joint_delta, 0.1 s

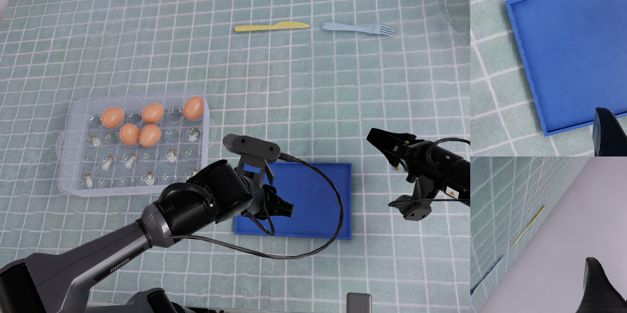R joints 23 88 -22 -35 -53 -101, 296 -64 148, 61 74 -28, -19 48 86, 30. L joints -52 75 -50 17 59 -39, 206 139 115, 25 -5 -97, -30 -95 -3, 23. Camera -30 7 863, 38 21 -90, 6 -98 -21

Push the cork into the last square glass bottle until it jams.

R500500500500500500501 L473507497512482474499
